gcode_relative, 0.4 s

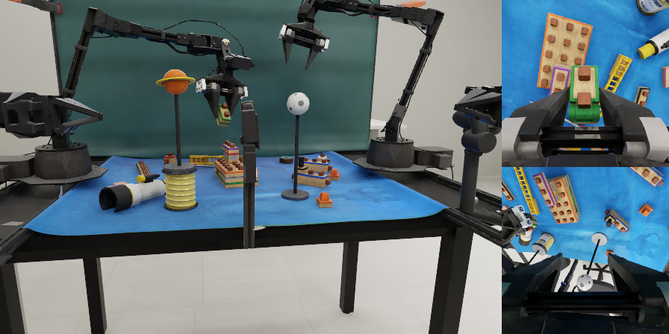R 106 -196 349, -20 30 -93, -9 -95 -29, 53. L 53 40 195, -31 4 -95, -39 91 16, 31. Camera -979 107 274, 96 -14 -22, -15 -99 0

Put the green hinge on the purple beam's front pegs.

T1 G91 G1 X16.1 Y-30.9 Z-2.8 A-4.0 B-6.8 C13.9 S53.9
T2 G91 G1 X3.7 Y-7.6 Z-7.8 A-4.4 B14.7 C-5.1 S19.9
